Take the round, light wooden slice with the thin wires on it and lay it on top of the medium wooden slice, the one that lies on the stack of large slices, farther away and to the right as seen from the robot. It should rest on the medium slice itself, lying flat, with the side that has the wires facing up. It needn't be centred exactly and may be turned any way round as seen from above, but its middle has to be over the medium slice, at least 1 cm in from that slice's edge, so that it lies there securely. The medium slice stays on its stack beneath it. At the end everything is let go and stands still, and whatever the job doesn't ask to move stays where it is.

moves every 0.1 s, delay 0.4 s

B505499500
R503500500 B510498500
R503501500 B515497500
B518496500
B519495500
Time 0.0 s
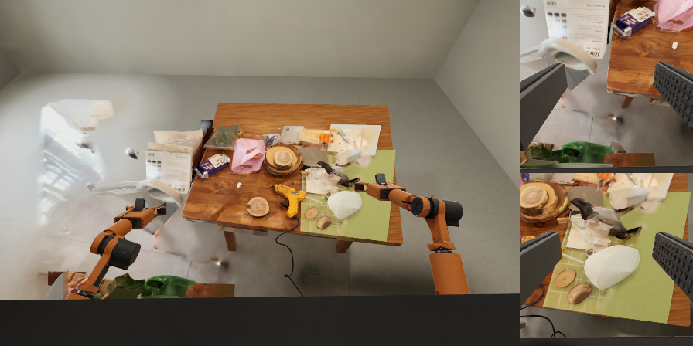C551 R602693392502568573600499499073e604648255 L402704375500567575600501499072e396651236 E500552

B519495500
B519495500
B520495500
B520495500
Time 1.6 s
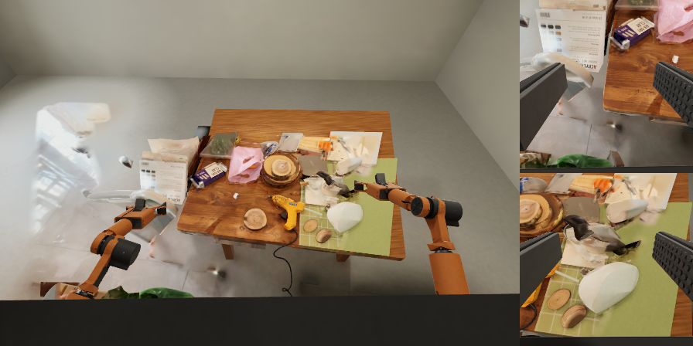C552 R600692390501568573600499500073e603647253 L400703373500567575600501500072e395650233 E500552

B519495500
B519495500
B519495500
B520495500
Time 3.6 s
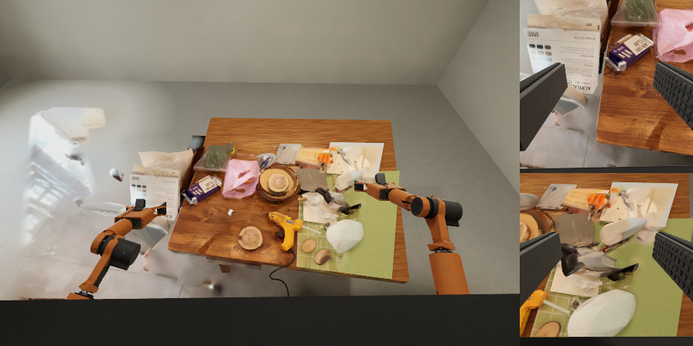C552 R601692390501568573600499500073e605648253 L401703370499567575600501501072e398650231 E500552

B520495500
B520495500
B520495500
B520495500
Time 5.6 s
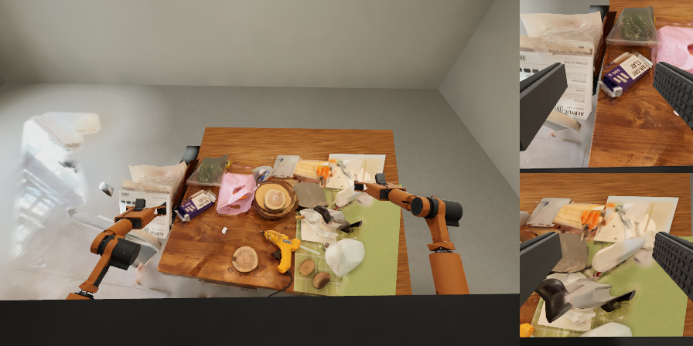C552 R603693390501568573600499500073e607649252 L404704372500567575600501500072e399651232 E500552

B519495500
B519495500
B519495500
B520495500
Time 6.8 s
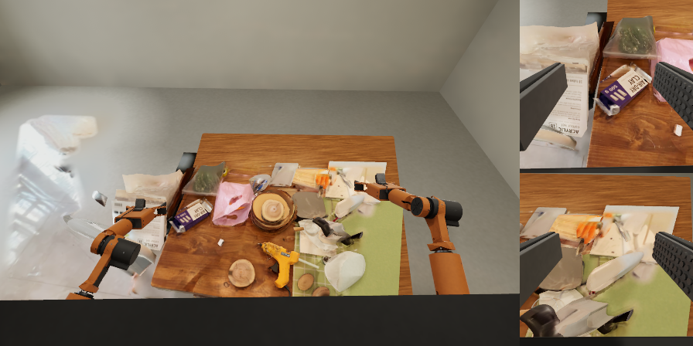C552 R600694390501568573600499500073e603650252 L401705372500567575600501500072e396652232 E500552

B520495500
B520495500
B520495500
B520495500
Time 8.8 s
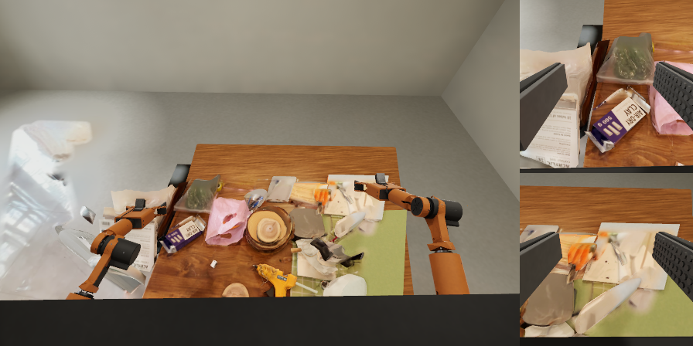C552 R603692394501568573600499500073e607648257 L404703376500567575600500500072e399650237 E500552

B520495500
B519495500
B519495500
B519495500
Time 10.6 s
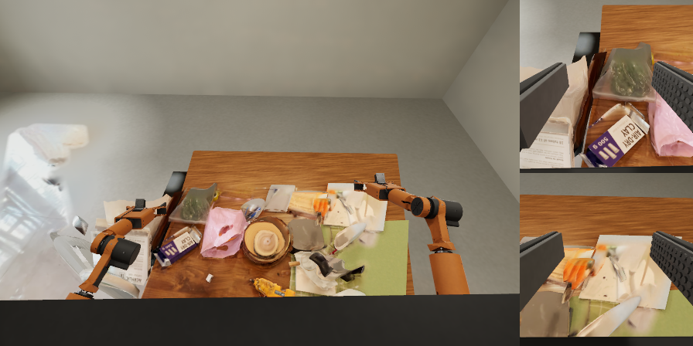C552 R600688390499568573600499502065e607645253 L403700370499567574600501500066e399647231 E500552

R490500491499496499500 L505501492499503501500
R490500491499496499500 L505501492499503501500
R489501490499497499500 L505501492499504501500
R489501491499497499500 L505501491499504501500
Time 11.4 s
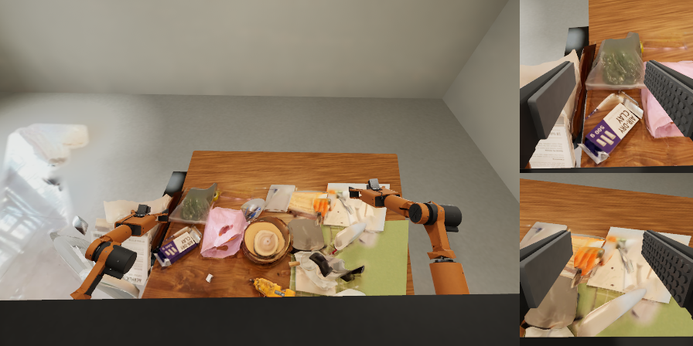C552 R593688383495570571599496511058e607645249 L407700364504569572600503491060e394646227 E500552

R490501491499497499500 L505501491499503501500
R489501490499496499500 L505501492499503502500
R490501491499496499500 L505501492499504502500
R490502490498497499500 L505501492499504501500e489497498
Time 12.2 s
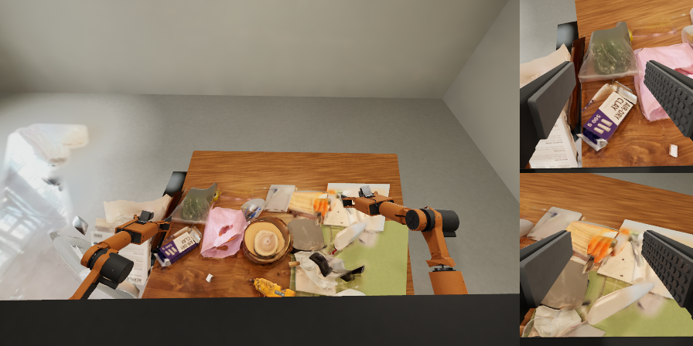C552 R584689375490573568597493522058e608646245 L412701357509572569598506481060e389645223 E500552

R489502490499496499500 L505502492499504501500
R490502491499497499500 L504501492499503501500
R490502491498497499500 L505501492499503501500
R490501491499496499500 L505501492499503502500
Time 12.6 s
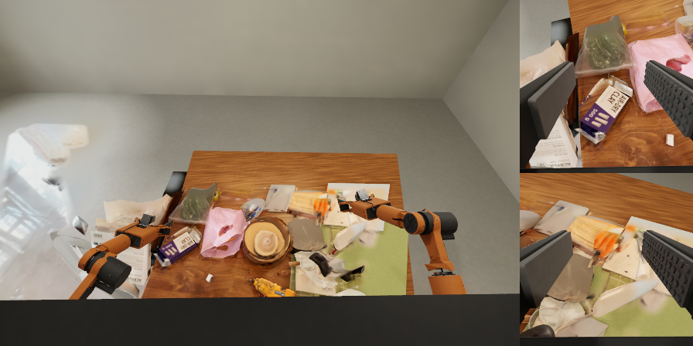C552 R580689371488574566596492526058e608646243 L414701353511573567597507476060e386644222 E500552

R489501491499496499500 L505502491499504502500
R490502490499497499500 L505501491499504501500e489497498
R490502491499497499500 L505501492499503501500
R489502491499497498500 L504502492499503501500
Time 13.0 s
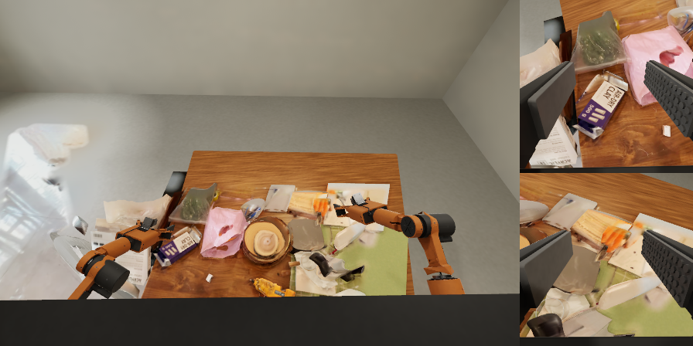C552 R576690367486576564594491532058e608646241 L416701350513575565595508471060e383644221 E500552

R490501491499497498500 L504502491499503501500
R490502490498496499500 L505502492499503501500
R489502490498496499500 L505502492499504501500
R490502491499497499500 L505502491499504501500
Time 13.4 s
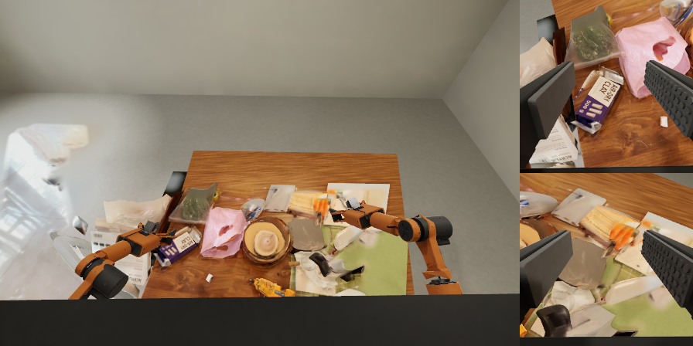C552 R571691363484577562593490536058e607646240 L419702346515576563594510466060e381643220 E500552

R490502491499497499500 L505502492499503501500
R490502491499497499500 L505502492499503501500
R490502491499496499500 L505502492499503502500e490497502
R490503491499496499500 L504502492499503502500e489496503
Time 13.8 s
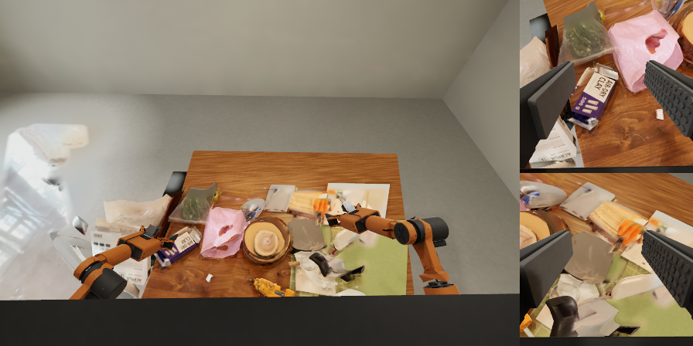C552 R567691359482578560590489542058e607647239 L421703343518577561592510461060e378642219 E500552

R490503491499497499500 L504502492499504501500
R490502490499497499500 L505502491498504501500
R490502490499496499500 L505502491498503501500
R490503491499496499500 L505502492499503501500
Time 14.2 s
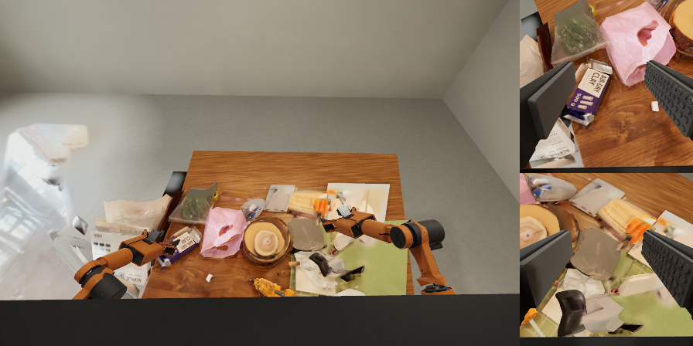C552 R562692355480579558588488546058e606647238 L423704339519578559589511456060e376641219 E500552

R489503491499497499500 L505502493499504501500
R490502491498497499500 L504502492499504501500
R490502491498497499500 L504502492499503501500
R490503491499497499500 L505503492499503501500
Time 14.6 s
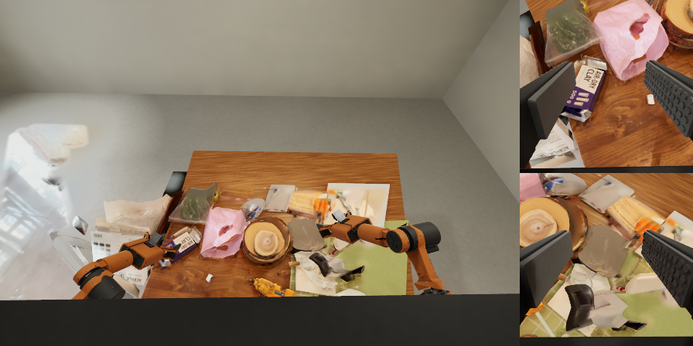C552 R558693351479581555585487551058e606647236 L425704336521580556587511452060e373640219 E500552

R490503491499496499500 L505503492499503501500
R490503491499496499500 L504503492499503502500
R489503491499497499500 L504503492499504502500e491496504
R490503491499497499500 L505503492499504501500e489496505
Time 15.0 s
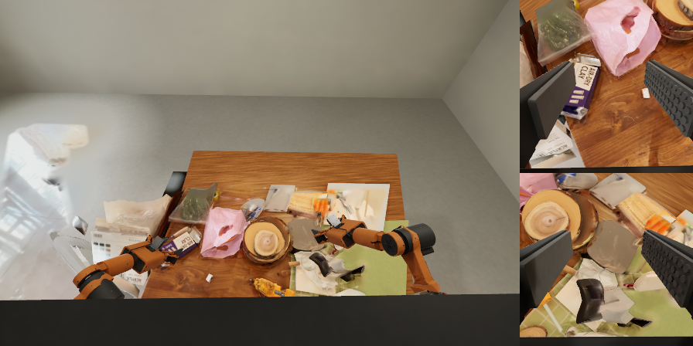C552 R553694346477582552582488555058e605647236 L428706332522581554584512447060e371639219 E500552

R490503491499496499500 L504503492499503501500
R490503491499496499500 L504503492499503501500
R490504491499497499500 L505503492499504501500
R490504491499497499500 L505503493499504501500
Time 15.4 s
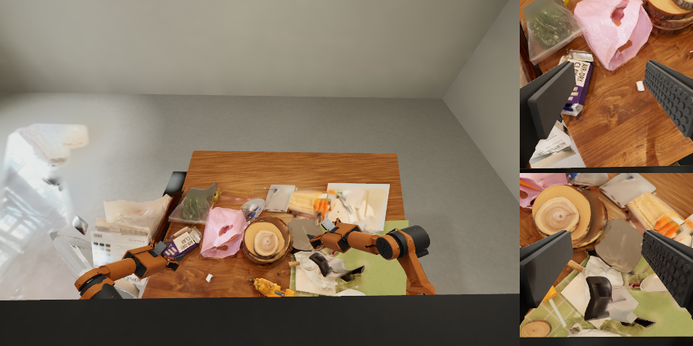C552 R549695342476583550579487560058e604647235 L430707328523583551581513442060e370639220 E500552

R490504491499497499500 L504504493499503501500
R490504491499497499500 L504504492499503501500
R490504491499496499500 L505504492499503501500e492497506
R490504491498496499500 L505503492499503501500e492497508
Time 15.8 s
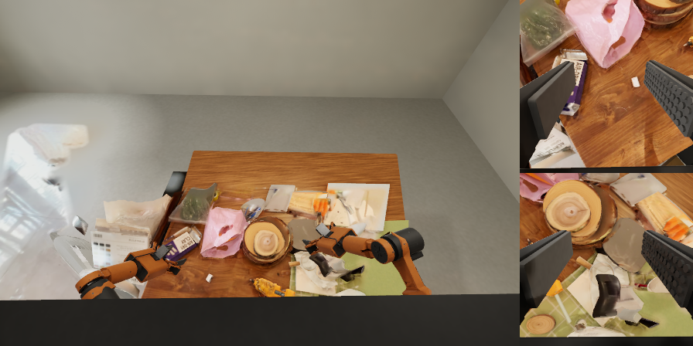C552 R545697338474584547575487564059e603647234 L432708325525584549577513438060e368638220 E500552

R490504491498497499500 L505503492499504502500
R490503492499497499500 L504504493499504502500
R490504491499496499500 L504504493499503501500
R490504491499496499500 L504504492499503501500
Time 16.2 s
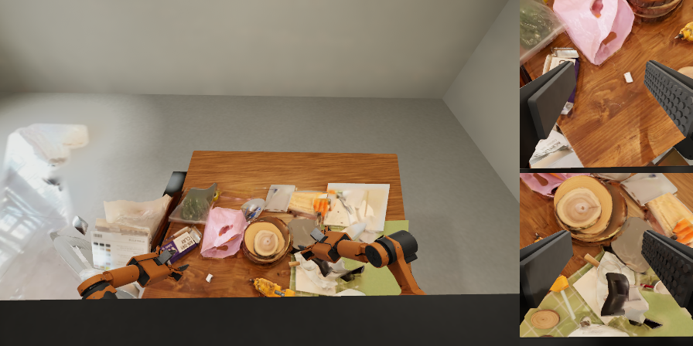C552 R541699334473585545572486568059e602647234 L434710321526585546574513434060e366637221 E500552

R491505491499497499500 L504504492499504501500
R491505492499497499500 L504505493499504501500e494497507
R490505492499497499500 L504505493499503501500e494498508
R490505491499496499500 L504504493499503501500
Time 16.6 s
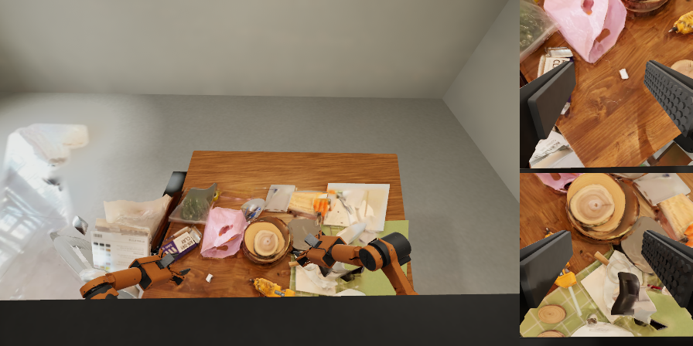C552 R536700330472587542568487572059e601648233 L436711319527586544571513430060e365637223 E500552

R490504491499496499500 L505504493499503501500
R490504491499497499500 L505504493499503501500
R490505491499497499500 L504505493499503501500
R491506492499497499500 L504506493499504501500
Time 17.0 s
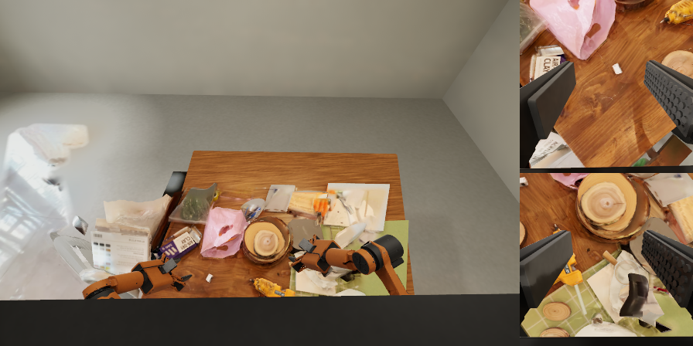C552 R532702326472588539564487576059e599648233 L438713315527587540566513426060e363636224 E500552

R491506492499496499500 L504505493499504502500e496498509
R490506491499496498500 L504505493499503502500e496498509
R490506491499497499500 L503505494499503501500
R490505492499497499500 L503505493498503501500
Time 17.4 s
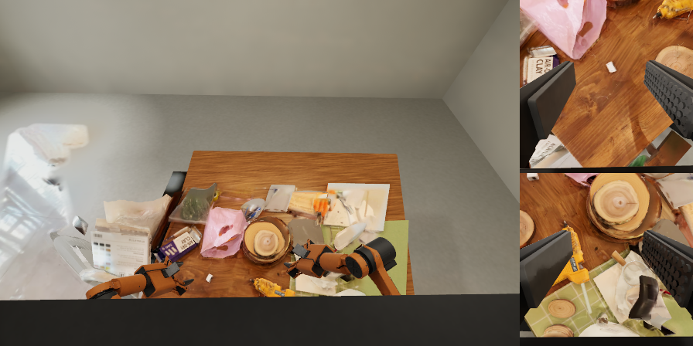C552 R528704322471589536560487579059e598648233 L440715312528588538563513423060e362636226 E500552

R491506492498497499500 L504505493499503501500
R491506492498496499500 L505505494499504501500
R491506492499496499500 L504506494499504501500
R491506492499497499500 L504506494499503501500
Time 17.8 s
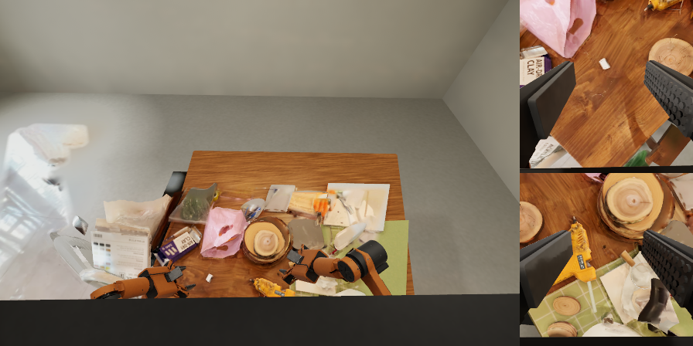C552 R524707318471590533555487582059e596648232 L442718309528590534558513420060e361635228 E500552

R491507492499497499500 L504506493499503501500
R491507492499496499500 L504507493499503501500e506503497
R491507492499496499500 L504507494499503501500e507504496
R491507493499497499500 L504506494499503501500
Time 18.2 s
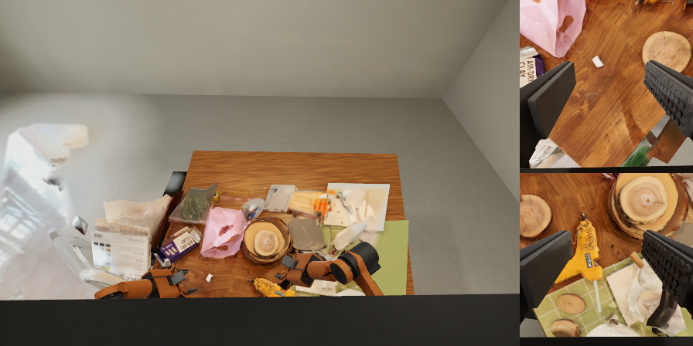C552 R520710315471591530550488586059e595648233 L444720306528591531554512417060e362635230 E500552

R491507493499497499500 L503506494499504501500
R491506492499497499500 L504506494499504501500
R492507492499497499500 L504506494499503501500e508504497
R492508493499496499500 L503507495499503501500e509505495
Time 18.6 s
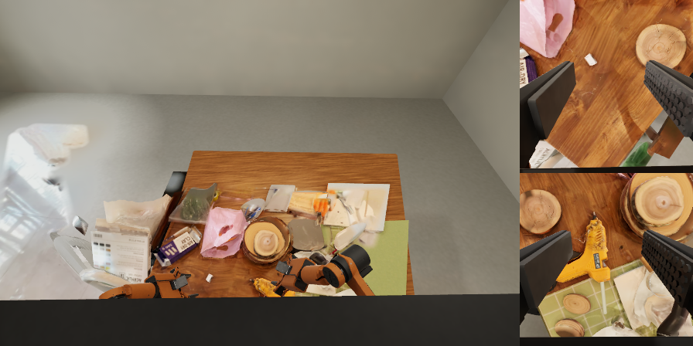C552 R516713311471592527546489588059e593648233 L445723303528592529549512414060e363636230 E500552

R492509493499496499500 L503508494498503501500
R491508493499497499500 L503507494498503501500
R491508493499497499500 L503507495499503501500
R492508493499496499500 L504507495499504501500e509504496
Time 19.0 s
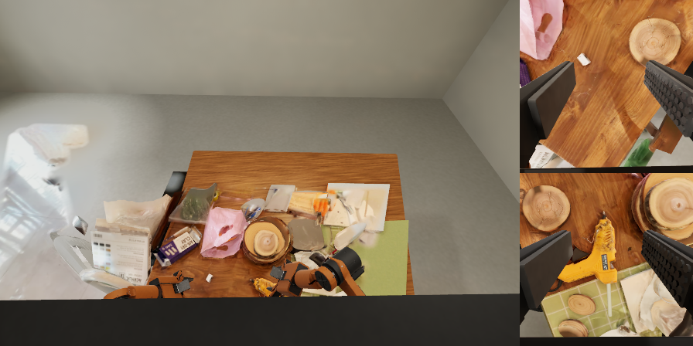C552 R513716307471593524541490591059e591648233 L447726301528592526544511411060e364637230 E500552

R492508493499496499500 L504507495499504501500e510505495
R492508493499497499500 L504507494499502501500
R492509494499497499500 L503508495499503501500
R492510494499497499500 L503508496499504501500
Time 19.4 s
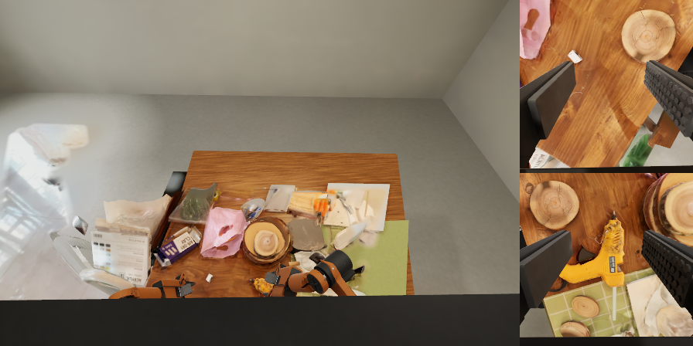C552 R509720304472594521536490593059e589648234 L448729298528593522539510409060e366638230 E500552

R493510494499497499500 L503508496499503501500
R493510494499496499500 L503508495499503501500e510505495
R493509494499496499500 L503507495499504501500e511505494
R493509494499497499500 L503508495499503501500
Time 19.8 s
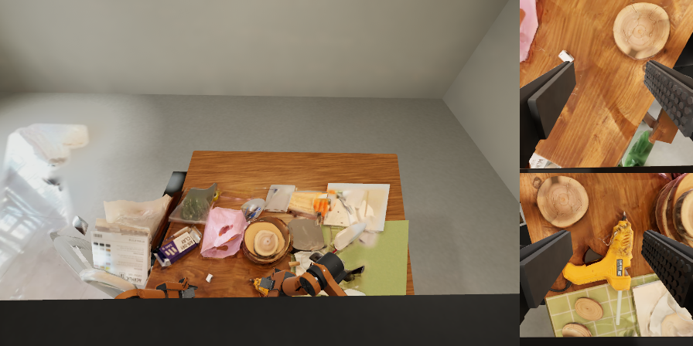C552 R506724301472594518531491595059e587648235 L449733296527594519535509407060e369639229 E500552

R493510494499497499500 L503508496499503501500
R493510494499496499500 L503508496499503501500
R493510495499496499500 L503508496499503501500
R493510495499497499500 L502508496499503501500e511504497
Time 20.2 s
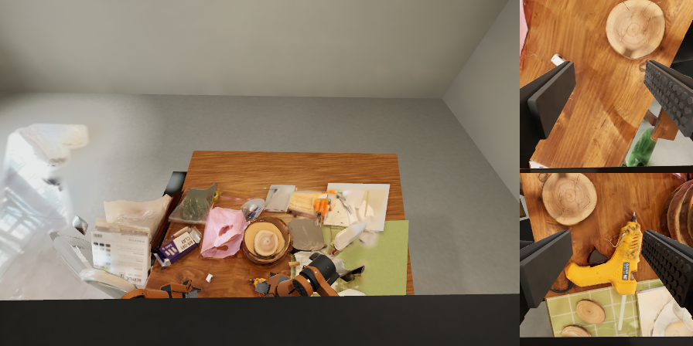C552 R503728298473595515526492596059e585648236 L450736294527595516529508405060e372641229 E500552

R494511496499497499500 L502508497499503501500e512504496
R494511495499497499500 L503509496498503501500
R494511495499497499500 L502509496499504502500
R494511495499496499500 L502508497499504501500
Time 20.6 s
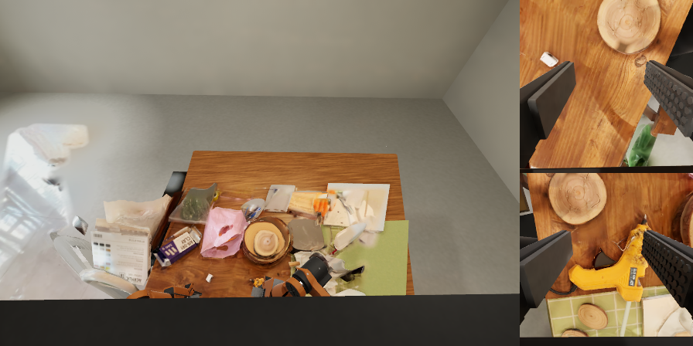C552 R500733296474596512521493598059e582648238 L451740292525596513524507403060e374641231 E500552

R494511496499496499500 L502508497499503501500
R494511496499497499500 L502508497499503501500e511504496
R495511496499497499500 L503508498499503501500e512504496
R496512496499496499500 L503509497499503501500
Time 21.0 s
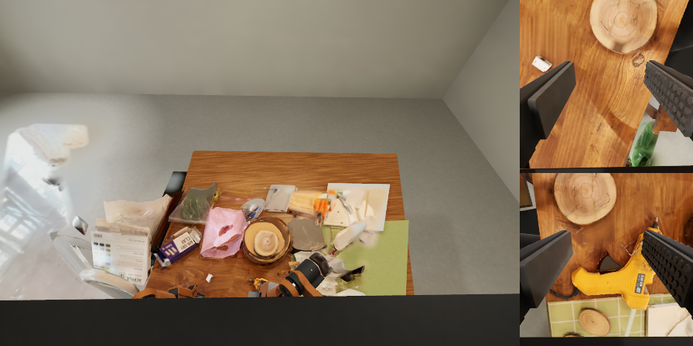C552 R498738294475596509516494599059e580647239 L452743290524596510519505402060e377643231 E500552

R496511497499497499500 L501509497499503501500
R496510497499497500500 L501508498499503501500
R496509497499497500500 L501507499499503501500
R497509498499498499500 L501506499e509503498
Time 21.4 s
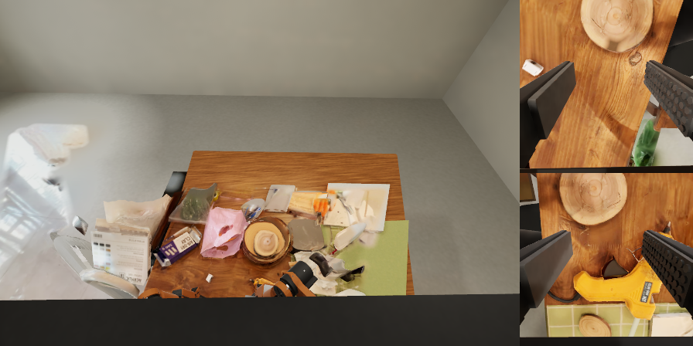C552 R496743291477597507510496599059e577647242 L453747289523597508514504401060e380644231 E500552

R497508499e498499510 L502505499499502501500e510503495
R497506498500498499500e499499509 L502505498
R498506499 L501504499500502500500
R498506499499498500500 L501504499
